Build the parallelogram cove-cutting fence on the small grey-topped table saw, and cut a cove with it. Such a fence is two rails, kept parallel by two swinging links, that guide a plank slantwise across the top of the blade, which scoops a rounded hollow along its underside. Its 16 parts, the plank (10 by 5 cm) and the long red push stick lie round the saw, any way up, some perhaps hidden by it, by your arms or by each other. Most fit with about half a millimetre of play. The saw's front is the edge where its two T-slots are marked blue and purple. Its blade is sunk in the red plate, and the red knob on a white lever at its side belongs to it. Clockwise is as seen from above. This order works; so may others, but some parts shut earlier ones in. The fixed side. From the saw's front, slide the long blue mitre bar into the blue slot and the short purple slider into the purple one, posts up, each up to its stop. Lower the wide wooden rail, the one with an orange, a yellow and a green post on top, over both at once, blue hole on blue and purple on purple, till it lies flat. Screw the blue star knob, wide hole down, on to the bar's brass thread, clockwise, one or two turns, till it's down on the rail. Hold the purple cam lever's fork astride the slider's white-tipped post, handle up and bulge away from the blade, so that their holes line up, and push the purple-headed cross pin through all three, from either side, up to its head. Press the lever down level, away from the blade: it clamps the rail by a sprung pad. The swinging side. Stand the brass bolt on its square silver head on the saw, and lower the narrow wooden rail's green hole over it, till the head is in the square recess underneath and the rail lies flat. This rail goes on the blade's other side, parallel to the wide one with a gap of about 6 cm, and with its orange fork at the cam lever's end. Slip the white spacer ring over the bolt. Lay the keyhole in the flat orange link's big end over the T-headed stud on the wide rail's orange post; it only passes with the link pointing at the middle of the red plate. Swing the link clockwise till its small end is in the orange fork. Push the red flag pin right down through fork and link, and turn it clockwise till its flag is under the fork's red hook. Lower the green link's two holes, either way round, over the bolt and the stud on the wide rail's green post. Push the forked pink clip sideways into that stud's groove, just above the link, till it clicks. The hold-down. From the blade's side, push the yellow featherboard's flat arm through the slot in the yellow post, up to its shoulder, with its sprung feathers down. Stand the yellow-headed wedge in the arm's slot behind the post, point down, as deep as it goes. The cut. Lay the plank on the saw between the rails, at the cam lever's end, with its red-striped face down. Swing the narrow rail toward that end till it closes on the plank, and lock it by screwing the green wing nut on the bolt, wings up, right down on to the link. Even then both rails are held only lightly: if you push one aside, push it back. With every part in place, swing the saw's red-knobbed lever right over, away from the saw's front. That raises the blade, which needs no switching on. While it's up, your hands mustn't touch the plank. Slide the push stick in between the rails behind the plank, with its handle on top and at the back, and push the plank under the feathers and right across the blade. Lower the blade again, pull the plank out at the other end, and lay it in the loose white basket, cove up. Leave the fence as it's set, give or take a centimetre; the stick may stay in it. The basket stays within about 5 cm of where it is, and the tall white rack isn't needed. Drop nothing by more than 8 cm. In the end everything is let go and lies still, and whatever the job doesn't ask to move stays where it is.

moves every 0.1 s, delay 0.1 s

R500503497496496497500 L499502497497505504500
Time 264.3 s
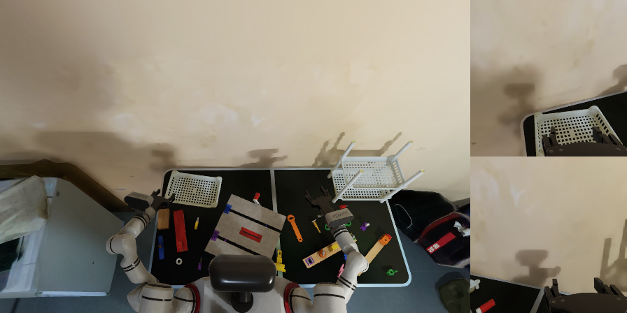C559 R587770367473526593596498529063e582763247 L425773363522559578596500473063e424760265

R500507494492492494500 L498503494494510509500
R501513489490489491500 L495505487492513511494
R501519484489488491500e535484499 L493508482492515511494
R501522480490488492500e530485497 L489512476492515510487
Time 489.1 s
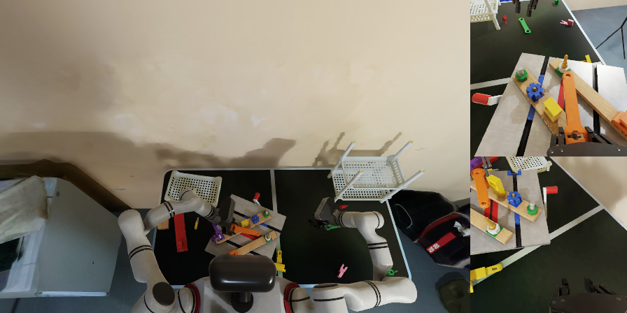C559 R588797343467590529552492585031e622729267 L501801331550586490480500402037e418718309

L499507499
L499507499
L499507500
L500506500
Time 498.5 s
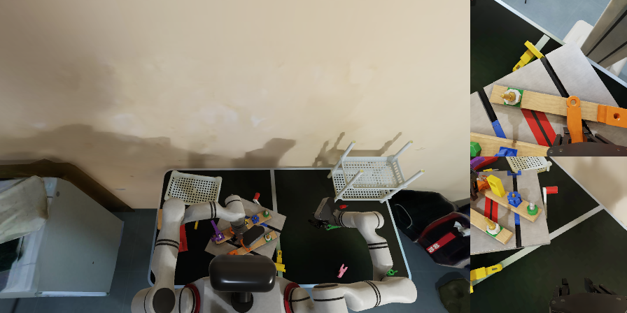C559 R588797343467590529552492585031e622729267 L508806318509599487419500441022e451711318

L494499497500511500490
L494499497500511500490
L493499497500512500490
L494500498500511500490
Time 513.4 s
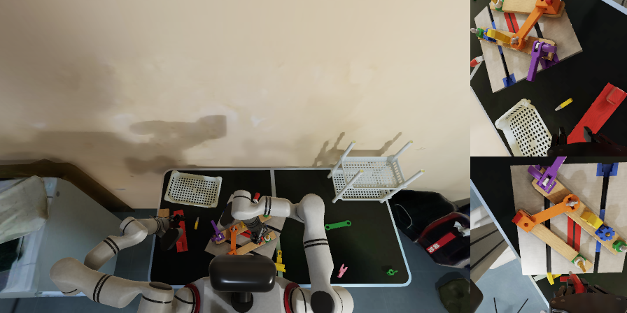C559 R527780315525596490539500592015e557701320 L440797336530590533438544435034e386703269

R466497486503494506490
R465498486503493506490
R465499486503492506490
R466502486503491507490
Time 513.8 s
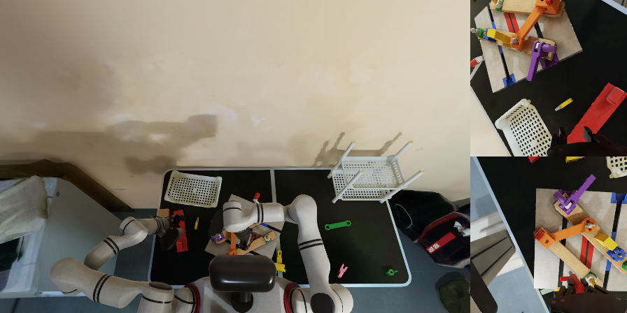C559 R513779310517598495531499595015e551699319 L440797336530590533438544435034e386703269

R469503487503491507490
R479503491502494505490
R484506493501493506490
R486508495501492507490
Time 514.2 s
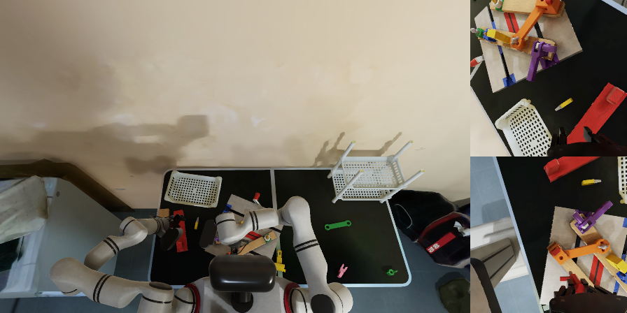C559 R503780305509600500521498598015e546700317 L440797336530590533438544435034e386703269

R487509494500493507490
R490507496500494505490
R495507497499497503490
R498508498
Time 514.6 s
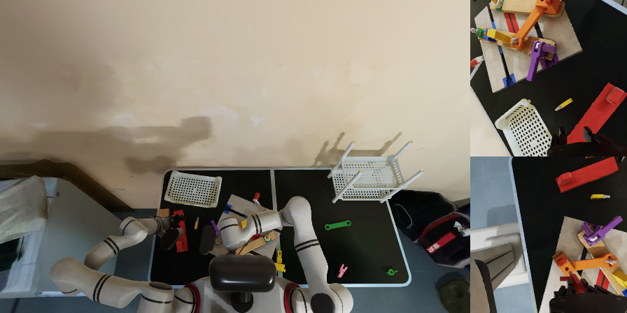C559 R499783304501600501512499599015e548702318 L440797336530590533438544435034e386703269

R500508499500499500490
R499508499
R499508499500499501490
R499507499e503510500
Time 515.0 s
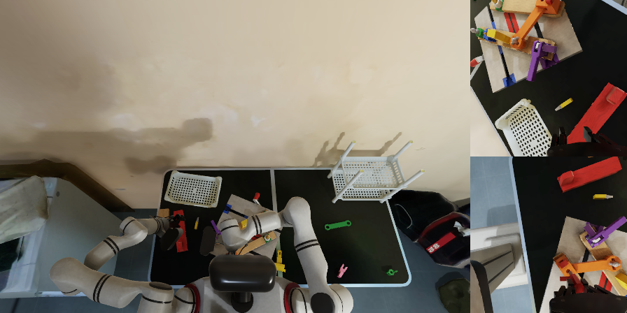C559 R499786304500600501511499599015e548704318 L440797336530590533438544435034e386703269

R499504499
R500501498
hold
hold
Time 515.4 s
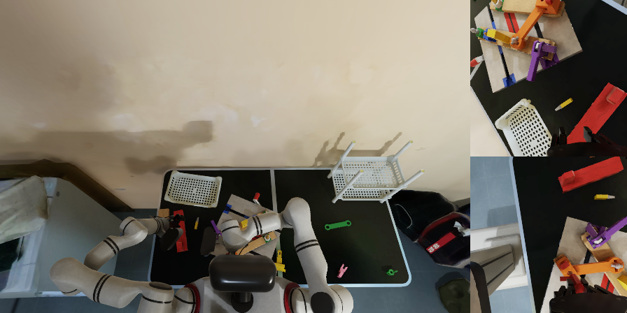C559 R499787303500600501511499599015e548706318 L440797336530590533438544435034e386703269

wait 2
R501503500499499499490
R502505500499498498490
R501507500
R500507500
R499507500
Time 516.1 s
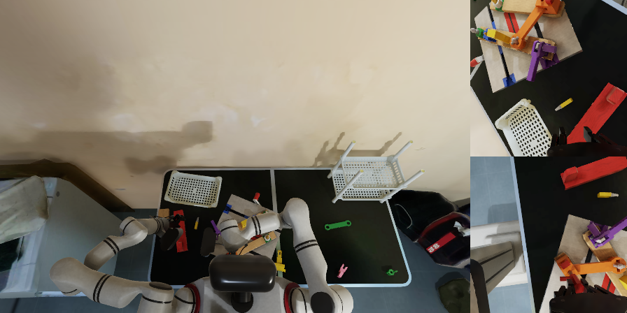C559 R499789303502600500509500600015e548707318 L440797336530590533438544435034e386703269

R499507500
R499507500
R499507500
R499508500
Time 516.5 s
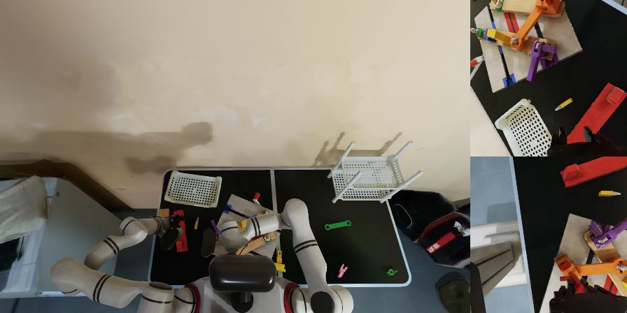C559 R499792303502600500509500600015e548709317 L440797336530590533438544435034e386703269

R499508500
R499507500
R499507500
R499506500
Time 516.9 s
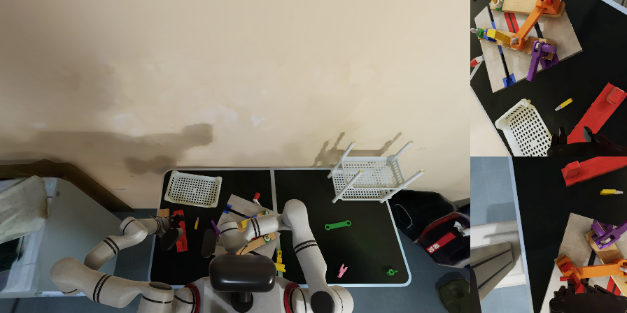C559 R499795303502600500509500600015e548710317 L440797336530590533438544435034e386703269

R499505500
R499504500
R499504500
R499503500
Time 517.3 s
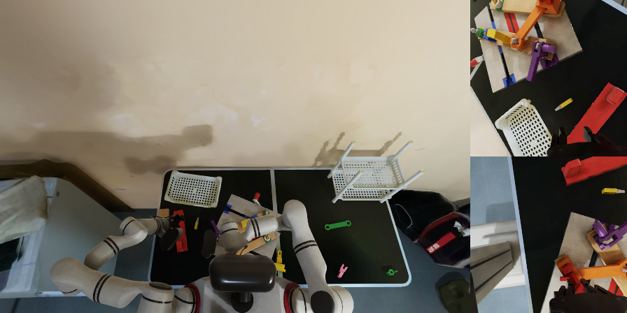C559 R499796303502600500509500600015e548711317 L440797336530590533438544435034e386703269

R499503500
R499502500
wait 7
R500501500500506500490
R500501500500512500490
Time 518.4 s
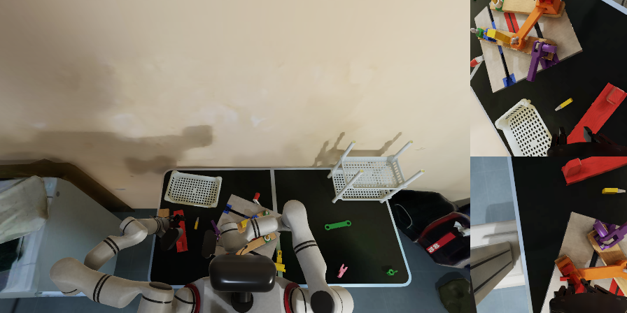C559 R499797303502600500511500599015e548712317 L440797336530590533438544435034e386703269

R500501500500514500490
R500500500500514500490
R500500500500515500490
R500501500500515500490
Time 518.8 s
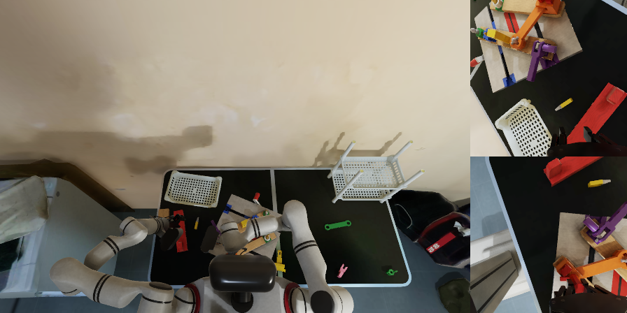C559 R499797303501600500531500595015e548712317 L440797336530590533438544435034e386703269

R500501500500515500490
R500501500500515500490
R500501500500515500490
R500500500500515500490
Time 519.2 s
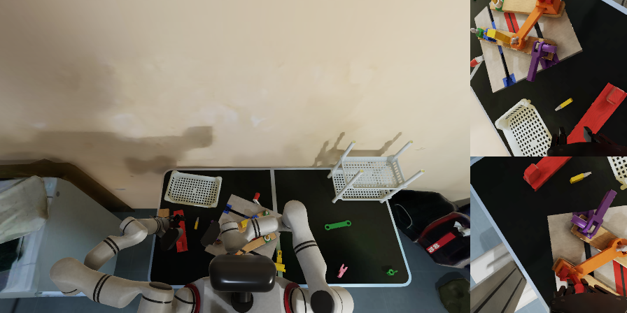C559 R499797303501600499551500586015e548713317 L440797336530590533438544435034e386703269

R500500500500515500490
R500501500500515500490
R500501500500515500490
R500501500500515500490
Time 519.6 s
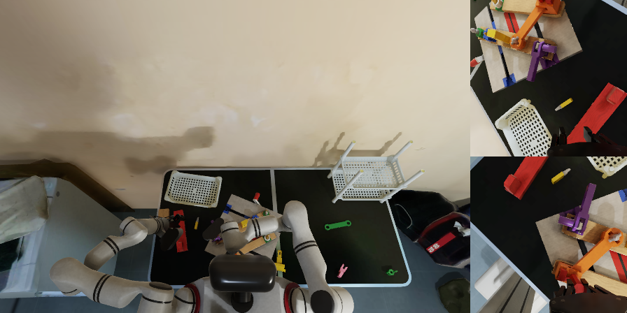C559 R499797303501600499570500572015e549714317 L440797336530590533438544435034e386703269

R500500500500515500490
R500500501500515500490
R500501501500514499490
R500501500500513499490
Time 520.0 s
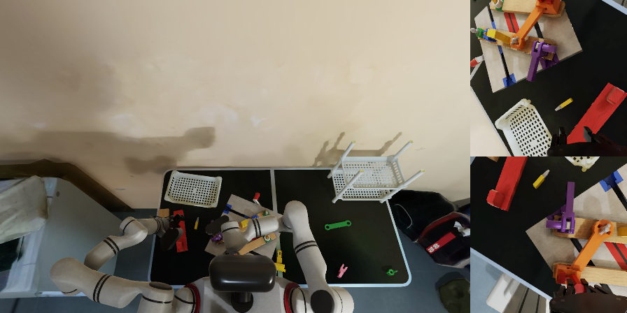C559 R499797303501600499584500555015e549714317 L440797336530590533438544435034e386703269

R500500500500507500490
hold
hold
hold
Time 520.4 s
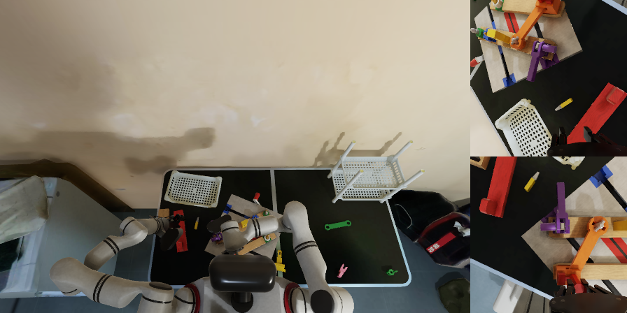C559 R499797303501600499588500547015e549715317 L440797336530590533438544435034e386703269

hold
R500501500500500500514
R500501500500500500510
R500500500500500500508
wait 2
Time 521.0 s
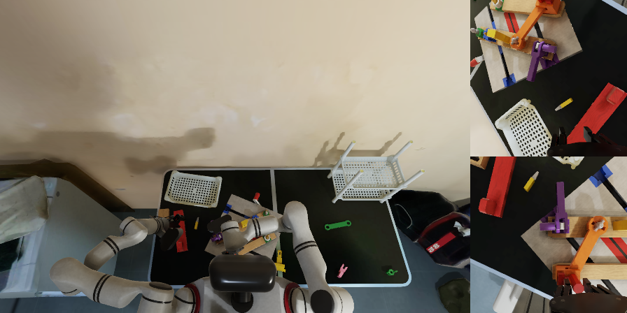C559 R499797303501600499588500547024e549714317 L440797336530590533438544435034e386703269

hold
R499490501
R499481501
R500478501
R501480501
R501488501
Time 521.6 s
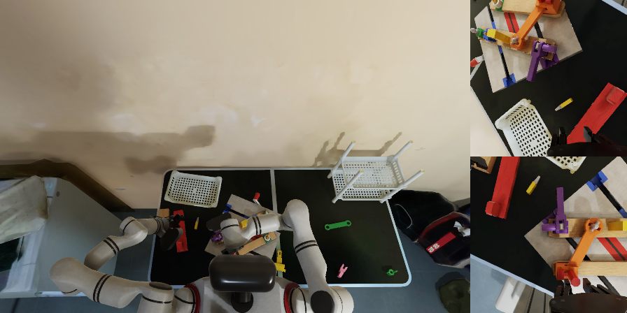C559 R499790303501600498588500547024e549711317 L440797336530590533438544435034e386703269

R501496501
hold
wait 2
R503490501500496499500
R505481501500492499500
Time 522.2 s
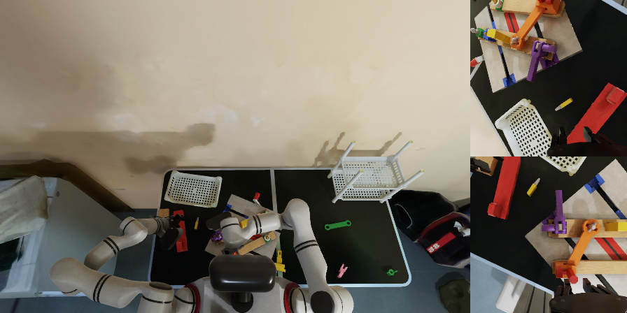C559 R499788303501600498588500548024e549709318 L440797336530590533438544435034e386703269

R515482505500488499500
R526487508501485498500
R533493511500487498500
R534497511500489499500
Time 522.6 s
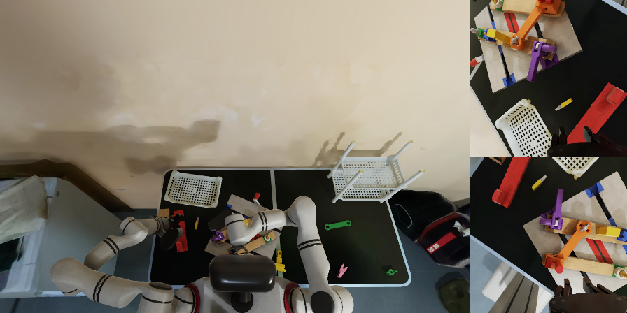C559 R506782305503600499577498564024e554706319 L440797336530590533438544435034e386703269

R535500511500492499500
R535501510500492499500
R535503511500493499500
R535504511500493499500
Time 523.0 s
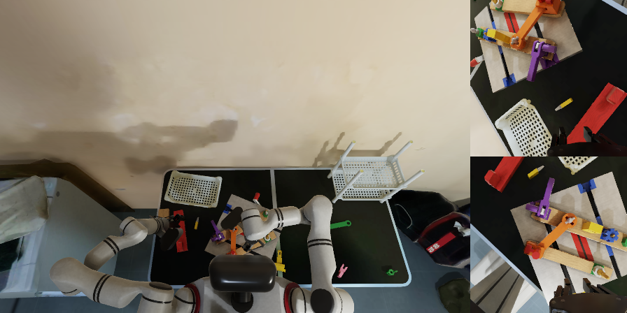C559 R520782310505600500567497575024e566706320 L440797336530590533438544435034e386703269

R535505511500494499500
R535505510500494498500
R535506510499494499500e531508492
R534506510499495499500e532509490
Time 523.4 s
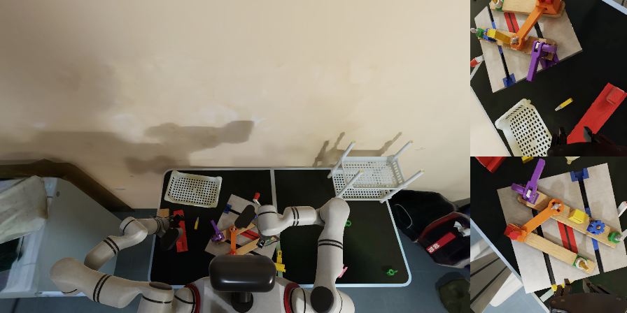C559 R533783314506600500557496582024e579707318 L440797336530590533438544435034e386703269

R535507510500496499500
R534507510500495499500
R534508511500495499505
R533508511500495500505
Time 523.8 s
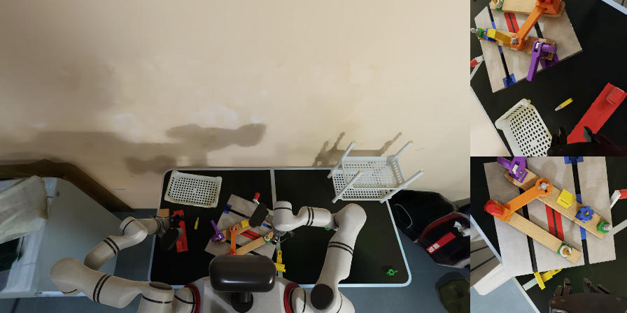C559 R547786318508600500549496587025e592709314 L440797336530590533438544435034e386703269

R533508510500495500500
R534508510500496499500
R534509510500495499500
R534509510500495499500
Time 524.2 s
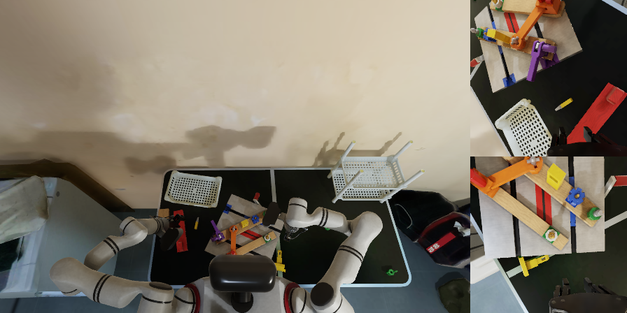C559 R560789323509600501541496591029e602709308 L440797336530590533438544435034e386703269

R534510510500496499500
R533510510500496499500
R534510510500496499500
R534511510500496500500
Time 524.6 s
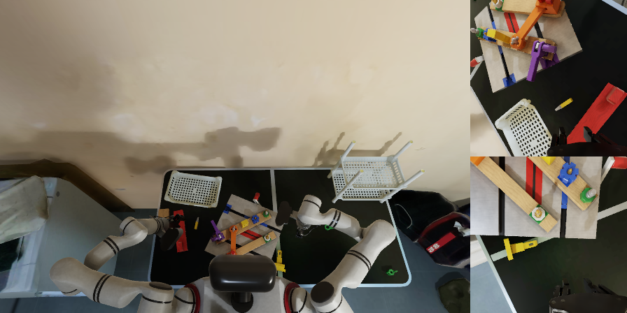C559 R573793327510599501532495595029e610709301 L440797336530590533438544435034e386703269

R534511509500496499500
R534511509500495499500
R533512510499494499500
R534512509499495499500
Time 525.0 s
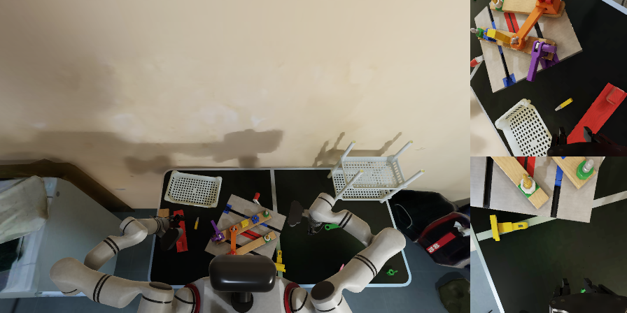C559 R586797331511599502523496597029e616709295 L440797336530590533438544435034e386703269

R533512509500495499500
R533513509500495499500
R533514509500494499500
R532514509499494499500
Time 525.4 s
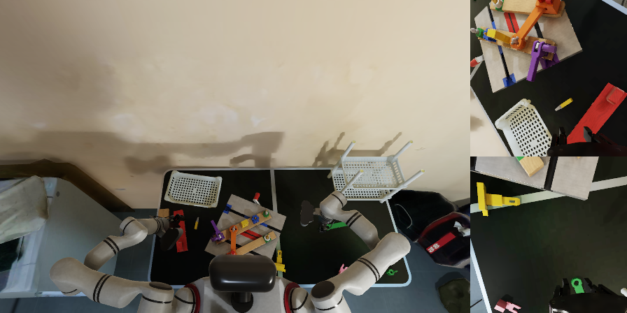C559 R599802335512599502513496599029e618709291 L440797336530590533438544435034e386703269

R533515508499494499500
R530517509500493499500
R529519507499492499500
R527518507499491499500
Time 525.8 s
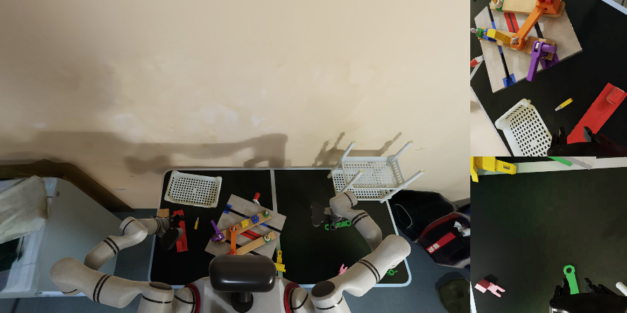C559 R612808340514599503501497600029e619711290 L440797336530590533438544435034e386703269

R516512504500495499500
R511513503499495499500
R511514503499492499500
R511514504499493499500
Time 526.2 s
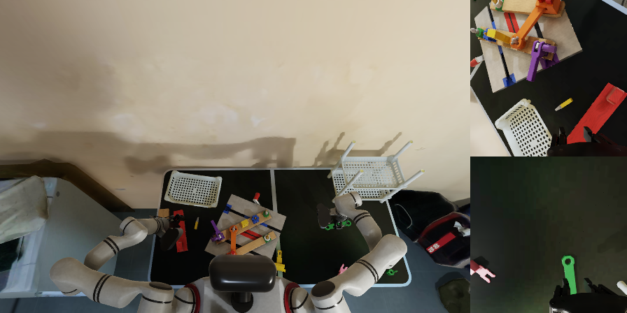C559 R619813341515599503490499600029e618714290 L440797336530590533438544435034e386703269

R509512503500495499500
R505507502500497500500
R502507501500498500500
R501508500
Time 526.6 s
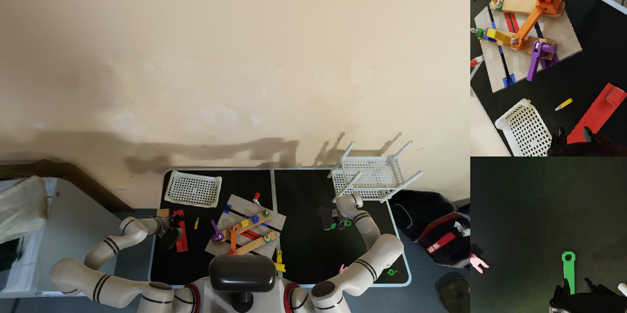C559 R623817343516599503484499599029e617716291 L440797336530590533438544435034e386703269

R500509500500498500500
R502509500
R502509499499498500500
R502509499
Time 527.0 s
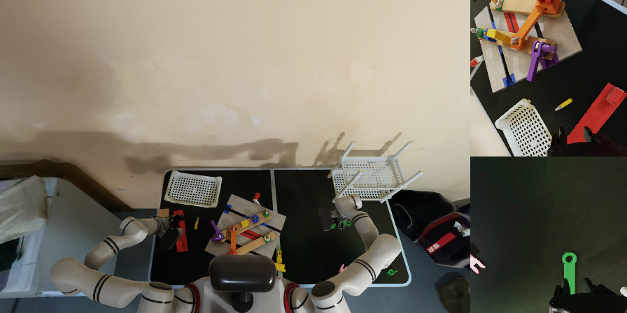C559 R623820343516599503481500598029e617718291 L440797336530590533438544435034e386703269

R500505501
R499502501
hold
hold
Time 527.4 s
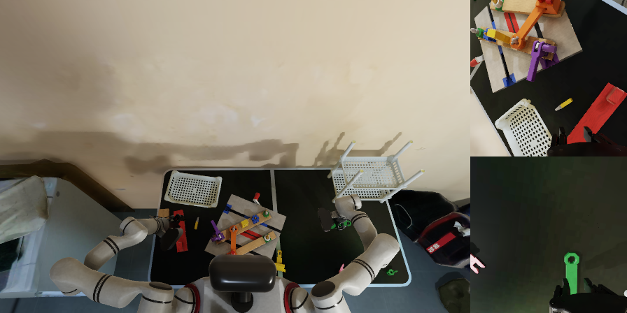C559 R623821343516599503481500598029e616719291 L440797336530590533438544435034e386703269

hold
R498501501
R496500501501500499500
R497500500
hold
R503500499
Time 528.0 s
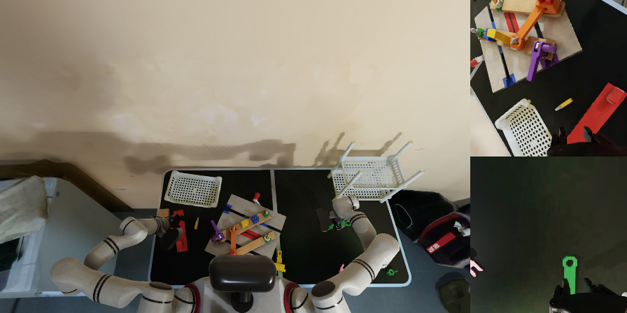C559 R622821343516599504480499598029e616719291 L440797336530590533438544435034e386703269

hold
hold
R503507500
R504514500
R502512500
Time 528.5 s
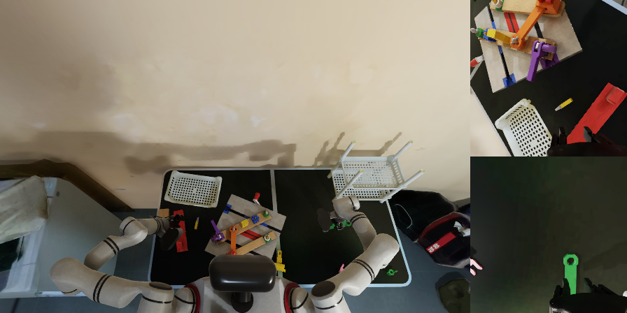C559 R623823343517598504480499598029e616720291 L440797336530590533438544435034e386703269

R501510499
R502510500
R501510499
R500507499
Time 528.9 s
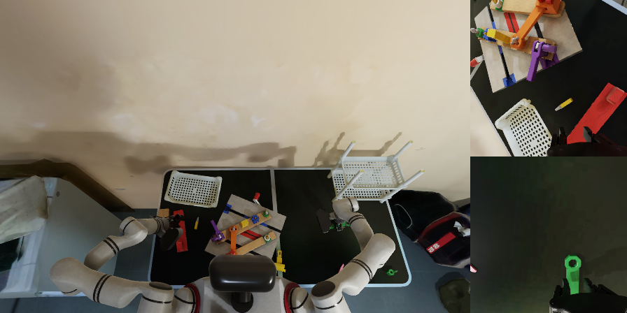C559 R624827343517598504480499598029e614722292 L440797336530590533438544435034e386703269

R501507500
R502508500
R501508500
R500507500
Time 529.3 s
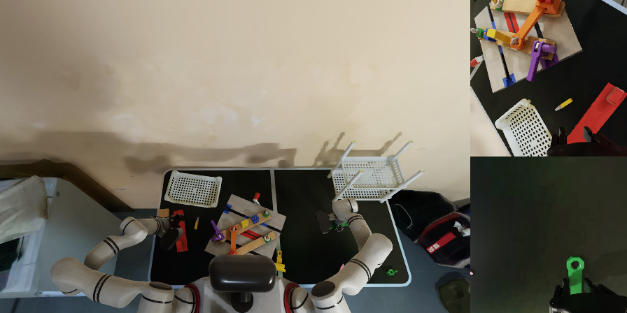C559 R624829343517598504481500598029e613724292 L440797336530590533438544435034e386703269

R500505500500500500470
R500502500500500500470
R500501500500500500479
R500501500500500500479
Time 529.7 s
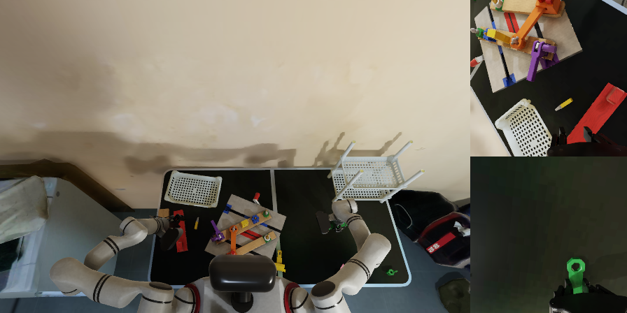C559 R624831343517598504481500598021e613724292 L440797336530590533438544435034e386703269

R500501500500500500479
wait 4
R500490500
R500479500
R500474500500506500490
R499476499500513501490
R490476501501516502490
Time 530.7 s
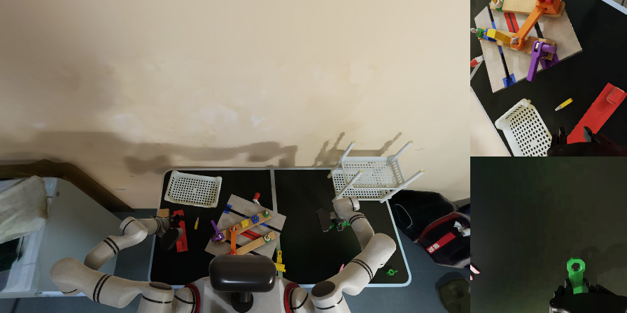C559 R624824343517599503487499599021e615721292 L440797336530590533438544435034e386703269

R485476502501517502490
R479476501500517502490
R476476501500517502490
R473477502500515501490
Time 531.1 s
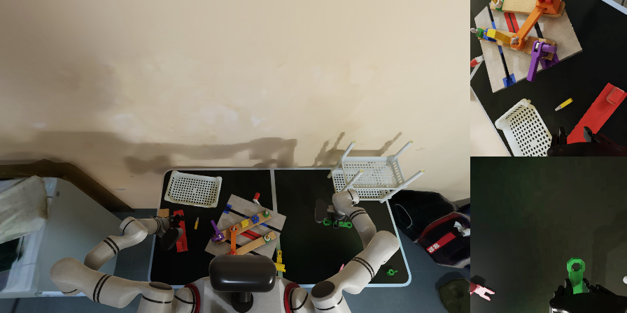C559 R617815343514599499513499599021e615716294 L440797336530590533438544435034e386703269

R473478502500514501490
R471479502500512501490
R471480501500512501490
R470481501500512501490
